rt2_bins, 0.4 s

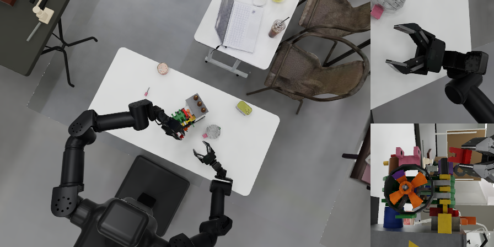R 448 -151 108, 41 91 -2, 91 -41 0, 68. L 449 -32 237, -22 -71 -67, -97 22 9, 22. Camera 423 -72 1383, 9 4 -100, 45 -89 0

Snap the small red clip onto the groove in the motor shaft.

0 128 128 128 128 128 128 90 135 119 112 163 86 104 228
